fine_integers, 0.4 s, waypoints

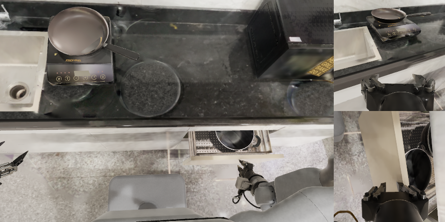R 238 -453 -189, 49 -8 -87, 86 -16 49, 27. L 290 443 92, 73 -32 -61, -38 -93 3, 88. Camera 152 2 846, 33 -10 -94, -4 -100 9
23805,-45329,-18852,20896,17326,4667,2725,28966,44273,9237,26046,-4899,12776,8780

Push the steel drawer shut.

26894,-45339,-18742,20424,17588,5081,2830,28966,44273,9237,26046,-4899,12776,8780
